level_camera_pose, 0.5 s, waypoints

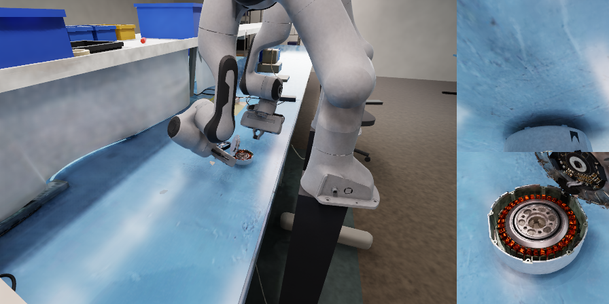R 132 489 1024, -32 80 -51, -82 3 58, 0. L -14 493 850, 56 67 49, -64 -3 77, 0. Camera 570, 0 49 87, 100 0 0
R533622506468580449418503558000 L497623463556567549436497577000

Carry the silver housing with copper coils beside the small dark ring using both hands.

R532625505467580450417500556000 L496626464556567549434501575000
